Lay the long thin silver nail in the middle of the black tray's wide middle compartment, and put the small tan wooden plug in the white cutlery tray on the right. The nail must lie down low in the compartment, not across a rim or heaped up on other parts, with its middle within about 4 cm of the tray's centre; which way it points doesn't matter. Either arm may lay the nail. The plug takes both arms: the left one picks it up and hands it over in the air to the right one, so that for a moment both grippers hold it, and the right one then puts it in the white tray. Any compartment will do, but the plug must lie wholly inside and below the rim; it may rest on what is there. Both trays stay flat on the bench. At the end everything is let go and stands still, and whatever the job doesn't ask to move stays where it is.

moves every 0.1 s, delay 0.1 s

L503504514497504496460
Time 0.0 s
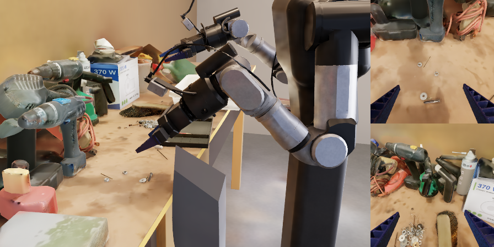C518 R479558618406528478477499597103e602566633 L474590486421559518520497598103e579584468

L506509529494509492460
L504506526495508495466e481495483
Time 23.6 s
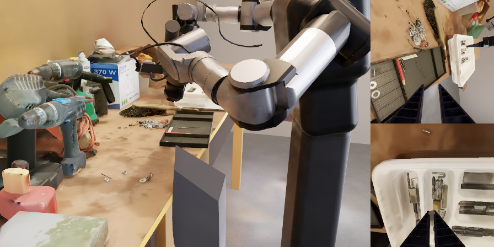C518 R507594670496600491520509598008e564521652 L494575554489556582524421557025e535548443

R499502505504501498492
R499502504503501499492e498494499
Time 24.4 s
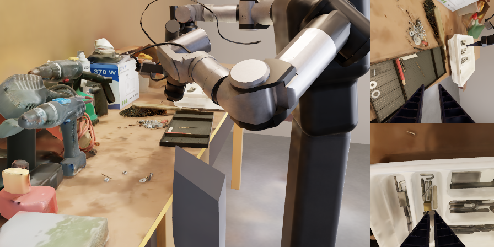C518 R507595674500600500523500597008e563519652 L494575554489556582524421557025e535548443

hold
R498512496500499500492
R496521493500498500492
R498518493
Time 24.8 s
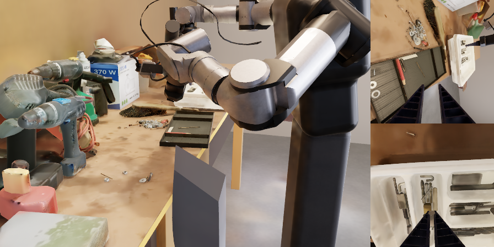C518 R506597673499600500522500598008e563520651 L494575554489556582524421557025e535548443

R499514496500499500492
R499514498
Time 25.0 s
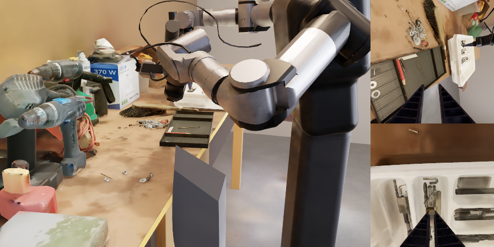C518 R506601672500600500521500598008e562522651 L494575554489556582524421557025e535548443

R500514497500499499492
R500511499
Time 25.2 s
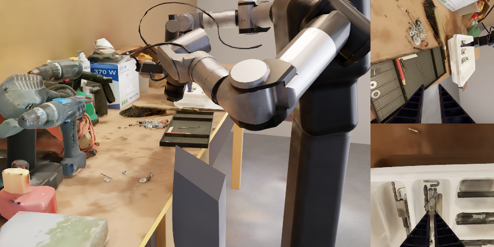C518 R506604672500600500521500598008e562524651 L494575554489556582524421557025e535548443

R499509498
R499506499
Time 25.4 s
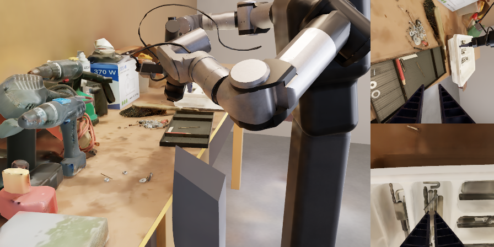C518 R506606671500600501520499598008e561525650 L494575554489556582524421557025e535548443

R500506499
R500507500
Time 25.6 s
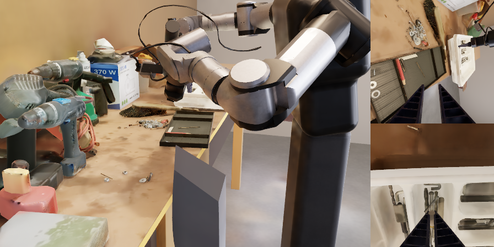C518 R506607671500600501520499598008e561525650 L494575554489556582524421557025e535548443

R500508499
R501508499
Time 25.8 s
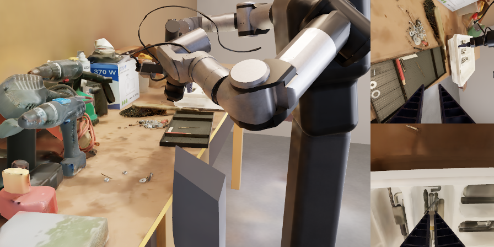C518 R506608671500600501520499598008e561526650 L494575554489556582524421557025e535548443

R501505499
hold
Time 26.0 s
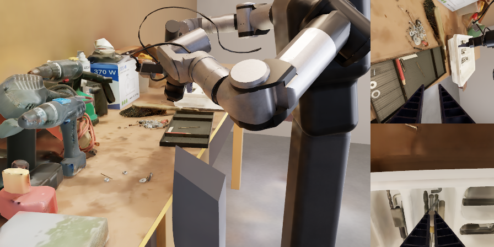C518 R506609671500600500520500598008e561526650 L494575554489556582524421557025e535548443

hold
hold
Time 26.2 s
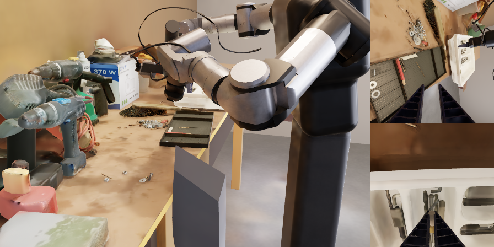C518 R506609671500600500520499598008e561526650 L494575554489556582524421557025e535548443

R500500500500499500514
R500499500500499500512
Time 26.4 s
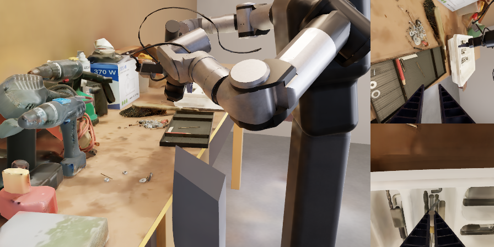C518 R506610671500600500520500598009e561526650 L494575554489556582524421557025e535548443

R500485500500500500509
R500470500
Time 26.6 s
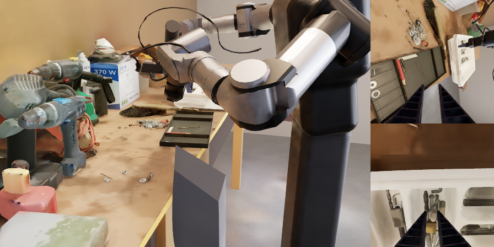C518 R506609671501600500520500598019e561526650 L494575554489556582524421557025e535548443

R496458500
R496454499
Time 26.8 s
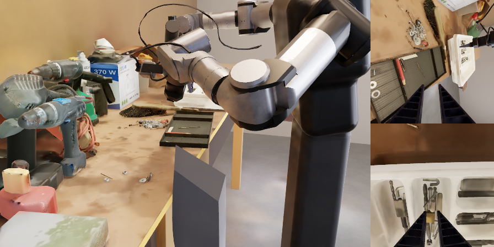C518 R507602671501600501520499598019e562523651 L494575554489556582524421557025e535548443

R497460499
R497468499
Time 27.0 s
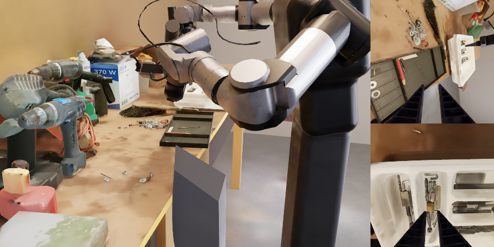C518 R506593671501600501520499598019e562519651 L494575554489556582524421557025e535548443

R498483499
R497493499
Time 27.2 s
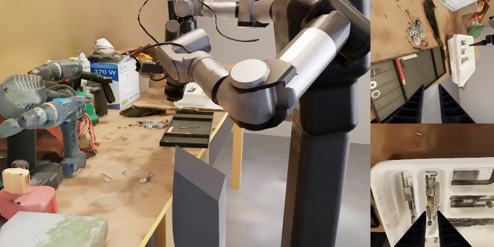C518 R506588671501600501520499598019e562517652 L494575554489556582524421557025e535548443

R499498499
R499498499
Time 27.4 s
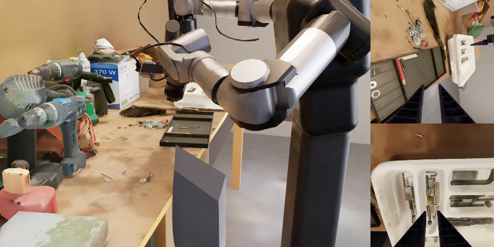C518 R506588671500600501520499598019e562516652 L494575554489556582524421557025e535548443

R499498499
R499499499
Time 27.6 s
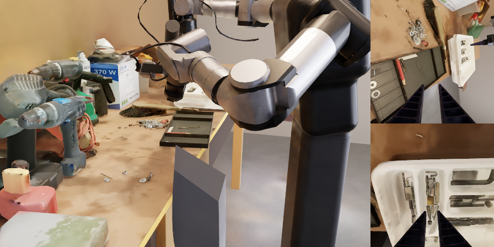C518 R506587671500600501520499598019e562516652 L494575554489556582524421557025e535548443

hold
hold
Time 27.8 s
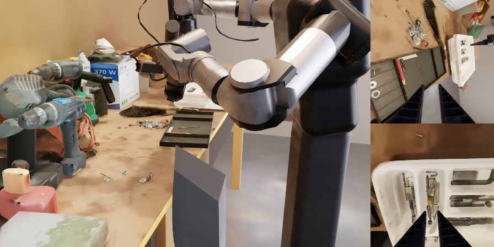C518 R506587671500600501520499598019e562516652 L494575554489556582524421557025e535548443

hold
hold
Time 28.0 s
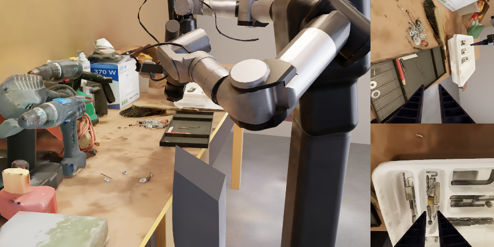C518 R506587671500600500520500598019e562516652 L494575554489556582524421557025e535548443

hold
hold
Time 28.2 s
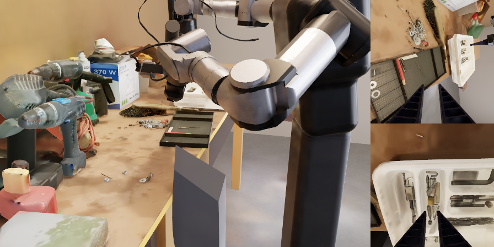C518 R506587671500600500520500598019e562516652 L494575554489556582524421557025e535548443

hold
hold
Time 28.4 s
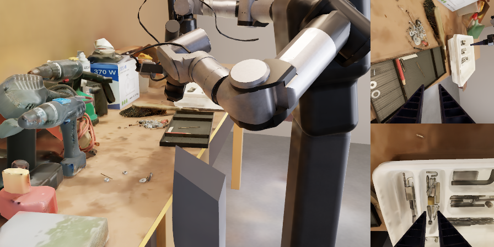C518 R506587671500600500520500598019e562516652 L494575554489556582524421557025e535548443

done
